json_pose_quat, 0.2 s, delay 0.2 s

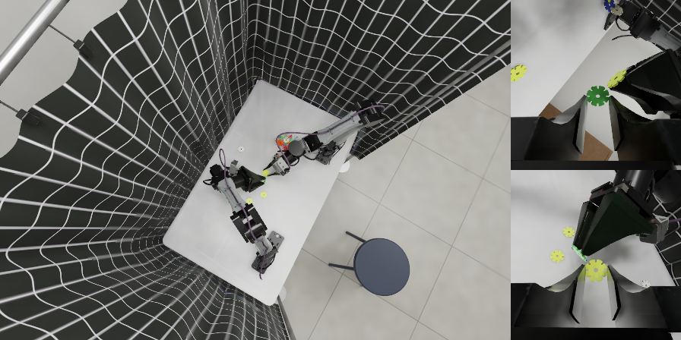R 196 5 144, 38 87 -31, 91 -30 29, 30. L 200 48 127, -49 -73 -47, 12 -59 80, 30. Camera 118 252 1385, 10 -18 -98, -85 -52 1
{"right": {"position": [0.196, 0.005, 0.144], "rotation": [0.243, -0.603, -0.540, -0.535], "gripper": 0.030}, "left": {"position": [0.200, 0.048, 0.127], "rotation": [0.447, 0.856, -0.061, -0.255], "gripper": 0.030}}

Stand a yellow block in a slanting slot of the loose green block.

{"right": {"position": [0.194, 0.009, 0.145], "rotation": [0.244, -0.602, -0.540, -0.536], "gripper": 0.000}, "left": {"gripper": 0.000}}
